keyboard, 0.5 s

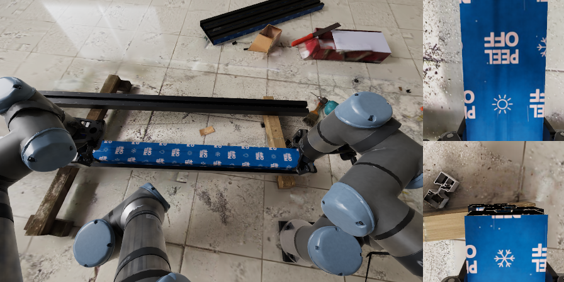R 291 584 187, -1 100 -1, -4 -1 -100, 71. L -392 573 213, -1 100 0, -4 0 -100, 71. Camera 774, 0 91 41, 100 0 0

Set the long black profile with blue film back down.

R> d2 r8 w62 k5 x40 L> d2 r8 w60 k5 x40
